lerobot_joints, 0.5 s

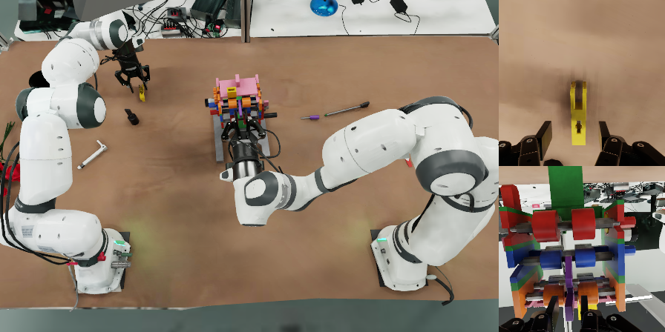R joints 38 23 44 -124 -114 86 -40, 360 27 326, 99 10 3, -10 99 4, 29. L joints -6 58 3 -61 -7 97 -13, 675 475 42, -33 -8 -94, 24 -97 0, 51. Camera -177 3 1172, 39 0 -92, -1 -100 0
{"right_j1.pos": 37.6, "right_j2.pos": 22.6, "right_j3.pos": 44.5, "right_j4.pos": -123.9, "right_j5.pos": -113.7, "right_j6.pos": 86.3, "right_j7.pos": -39.8, "right_grip.pos": 34, "left_j1.pos": -5.5, "left_j2.pos": 57.8, "left_j3.pos": 2.6, "left_j4.pos": -61.0, "left_j5.pos": -7.4, "left_j6.pos": 97.5, "left_j7.pos": -13.2, "left_grip.pos": 60}

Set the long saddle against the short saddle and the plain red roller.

{"right_j1.pos": 37.6, "right_j2.pos": 22.6, "right_j3.pos": 44.5, "right_j4.pos": -123.9, "right_j5.pos": -113.7, "right_j6.pos": 86.3, "right_j7.pos": -39.8, "right_grip.pos": 33, "left_j1.pos": -5.4, "left_j2.pos": 58.8, "left_j3.pos": 2.1, "left_j4.pos": -61.8, "left_j5.pos": -7.5, "left_j6.pos": 99.6, "left_j7.pos": -12.2, "left_grip.pos": 61}
